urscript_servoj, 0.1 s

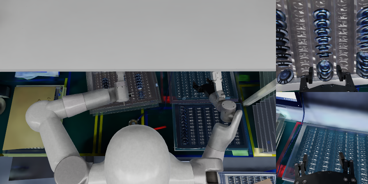R joints -5 14 25 -117 -14 54 53, 459 -335 170, 79 21 -58, 26 -97 0, 71. L joints -74 32 95 -101 -148 8 76, 412 91 84, 23 4 -97, 14 -99 0, 54. Camera 36 4 1222, 33 0 -94, -1 -100 -1
servoj([-0.0913, 0.2374, 0.4379, -2.0462, -0.2467, 0.9436, 0.9230]) # right
rq_move(0) # right
servoj([-1.2844, 0.5578, 1.6630, -1.7547, -2.5777, 0.1423, 1.3333]) # left
rq_move(60) # left

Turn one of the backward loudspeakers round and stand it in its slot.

servoj([-1.2663, 0.5517, 1.6753, -1.7399, -2.5569, 0.1410, 1.3135]) # left
rq_move(65) # left
